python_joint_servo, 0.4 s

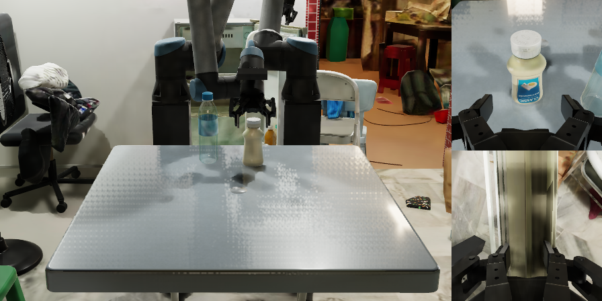R joints -193 -48 52 -84 -81 -39, 755 -245 252, -12 19 -98, 41 -89 -22, 36. L joints 23 -50 124 -217 -110 15, -554 -38 99, -82 3 -58, 3 100 0, 78. Camera -2289 47 562, 95 0 -30, 0 -100 -1
right.servo_j([-3.370, -0.844, 0.902, -1.473, -1.414, -0.675])
right.gripper.move(0.036)
left.servo_j([0.395, -0.867, 2.173, -3.785, -1.923, 0.261])
left.gripper.move(0.078)

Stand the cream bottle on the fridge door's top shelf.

right.gripper.move(0.000)
left.servo_j([0.331, -0.731, 2.020, -3.786, -1.844, 0.198])
